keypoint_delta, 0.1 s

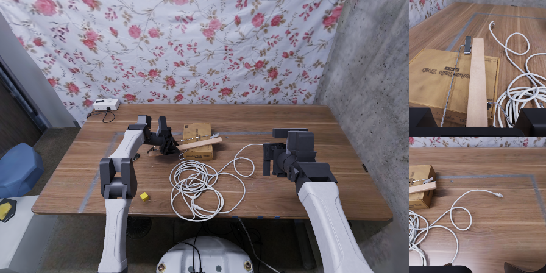R 233 599 430, 1 65 76, 100 0 -1, 73. L -144 768 671, 88 43 20, 23 0 -97, 34. Camera 837, -1 71 70, 100 2 0

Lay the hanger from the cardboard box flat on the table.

R498504510467495485465497517 L500486498492496537508495471
